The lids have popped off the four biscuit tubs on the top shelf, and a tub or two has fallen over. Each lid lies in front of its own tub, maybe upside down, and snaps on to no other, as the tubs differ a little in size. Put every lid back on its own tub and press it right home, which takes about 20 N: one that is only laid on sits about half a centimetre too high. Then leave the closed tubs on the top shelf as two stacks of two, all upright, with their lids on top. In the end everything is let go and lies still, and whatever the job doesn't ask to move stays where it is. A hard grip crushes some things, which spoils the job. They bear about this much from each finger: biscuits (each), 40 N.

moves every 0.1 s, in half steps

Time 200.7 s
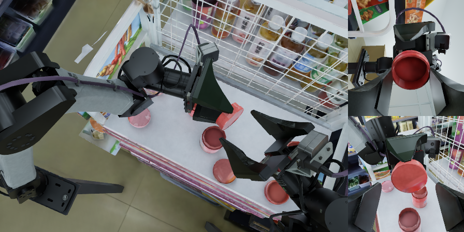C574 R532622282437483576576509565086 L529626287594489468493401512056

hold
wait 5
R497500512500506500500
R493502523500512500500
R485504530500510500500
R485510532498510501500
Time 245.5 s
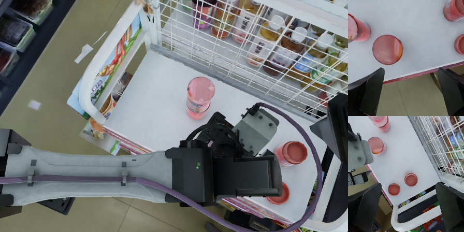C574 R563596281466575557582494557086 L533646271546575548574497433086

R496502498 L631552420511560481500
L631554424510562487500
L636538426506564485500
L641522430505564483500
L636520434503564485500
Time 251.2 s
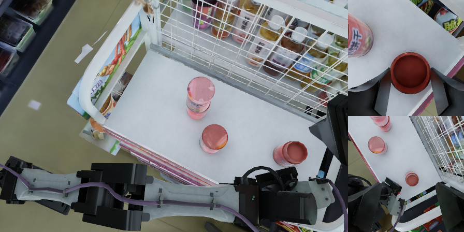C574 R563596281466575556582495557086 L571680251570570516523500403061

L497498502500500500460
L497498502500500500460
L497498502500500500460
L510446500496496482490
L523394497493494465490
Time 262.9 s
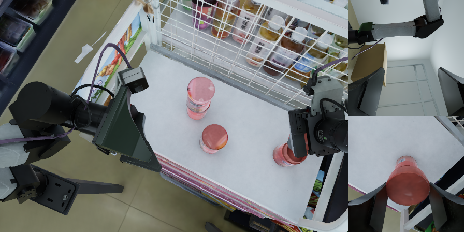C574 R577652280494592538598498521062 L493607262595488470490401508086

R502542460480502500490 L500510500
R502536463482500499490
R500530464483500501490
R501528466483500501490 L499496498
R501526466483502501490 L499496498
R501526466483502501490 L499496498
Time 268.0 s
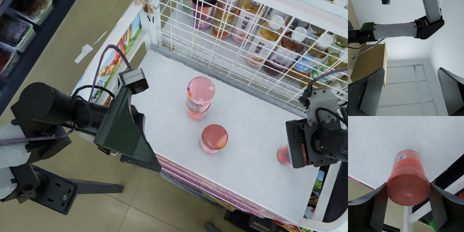C574 R575653274494595530598500519062 L493608262595489470491401508086

R410402518507510499490
R389424514498510501490
R387434515494510502490
R389430521497514500490
R390428525500516500490
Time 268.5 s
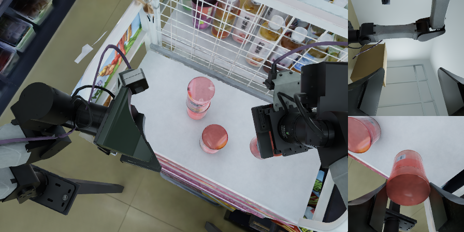C574 R552640277493596529598500522062 L493608262595489470491401508086

R385440529503514500490
R380450531503512500490
R391468533506510501490
R402482534507508502490
R437508530507508502490
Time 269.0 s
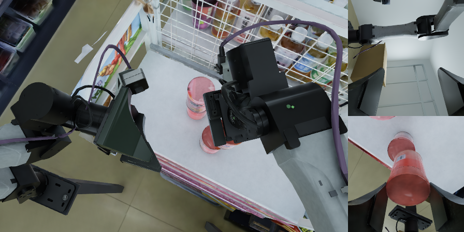C574 R530635282493596528597500524062 L493608262595489470491401508086

R459524529508506501490
R479516525511506501490
R486506521515506503490
R489498521517506505490
R489488521517504505490
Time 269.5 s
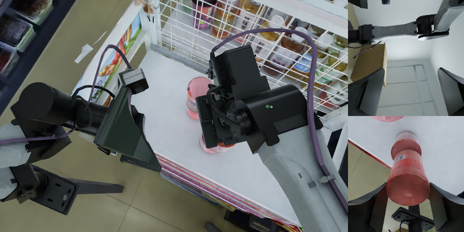C574 R528640281494596526597500522062 L493608262595489470491401508086

R487494523514504504490
R487502526510504503490
R487502526510504503490
R489500524510504503490
R489500524510504503490
R487500523510504503490
R487500523510504503490
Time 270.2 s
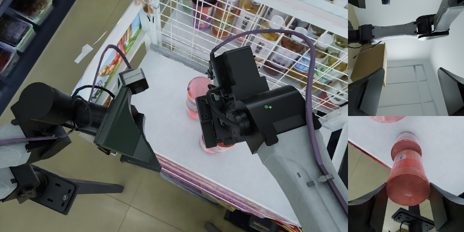C574 R528640281494596526597500522062 L493608262595489470491401508086

R487500523510504503490
R490500520508502501490
R491500515506502501490
R496500508
R498498504
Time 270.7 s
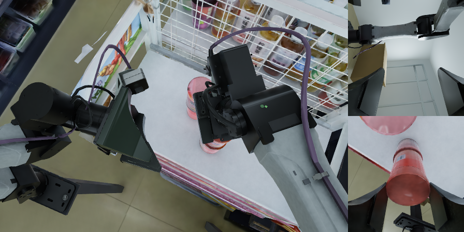C574 R526641284494595530598500520062 L493608262595489470491401508086

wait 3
R501502502
R501508504498500501490
R501512502
R503516500
R503518498496500501490
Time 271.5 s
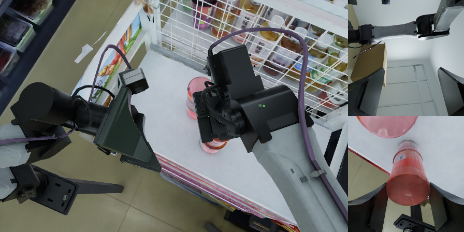C574 R526642285494595530598500520062 L493608262595489470491401508086

R503518498
R503516500
R503518500496500501490
R502508499
R503498498498500501490
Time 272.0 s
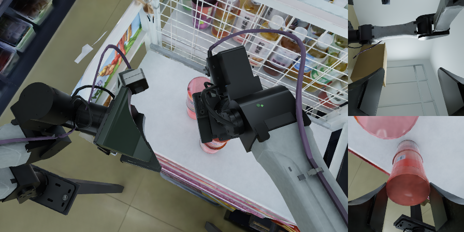C574 R526643285494595529598500520062 L493608262595489470491401508086

R503498498498500501526
R503500498498500501526
R503500498498500501523
hold
hold
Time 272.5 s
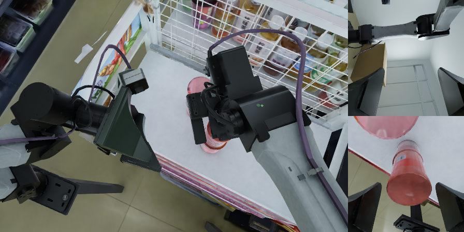C574 R526643285494595529598500520086 L493608262595489470491401508086

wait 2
R503474485494498499500
R507450474489498499500
R505426473492500499500
R501416472494500499500
R498410448496500501500
R496404427496502501500
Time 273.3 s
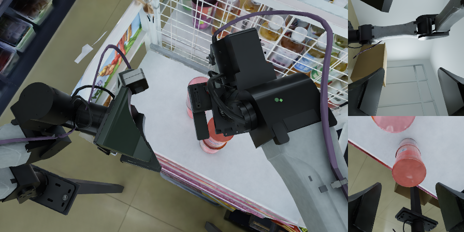C574 R526630284493595531598500520086 L493608262595489470491401508086

R490408432501500502500
R485408443505498503500
R490456467501500502500
R496504485492502496500
R502520486488502494500
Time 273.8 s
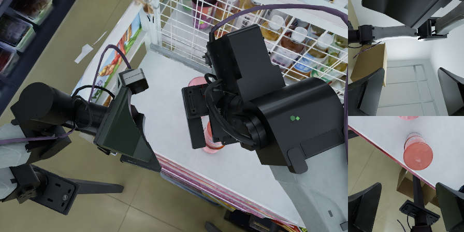C574 R522621280491594533598502521086 L493608262595489470491401508086

R503520488489500493500
R503516485491500495500
R505510483492500496500
R504508482492500496500
R505508483493500495500
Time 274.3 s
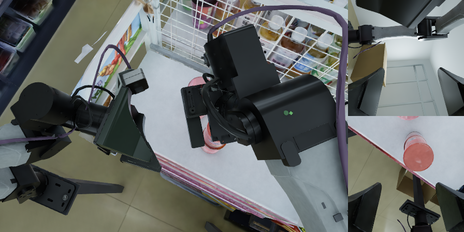C574 R522622280492594532598502521086 L493608262595489470491401508086

R503506485493500495500
R503506488495500497500
R504502492
R503502498
hold
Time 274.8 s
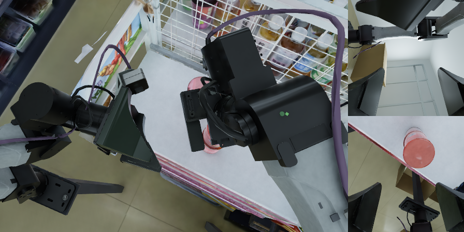C574 R523623278493595529598501521086 L493608262595489470491401508086

hold
hold
hold
hold
hold
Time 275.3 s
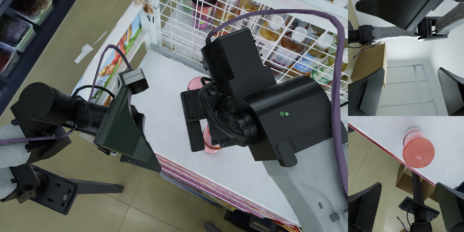C574 R523623278493595529598501521086 L493608262595489470491401508086

hold
hold
hold
hold
hold
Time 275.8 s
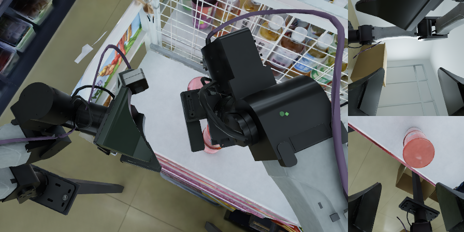C574 R523623278493595529598501521086 L493608262595489470491401508086

hold
hold
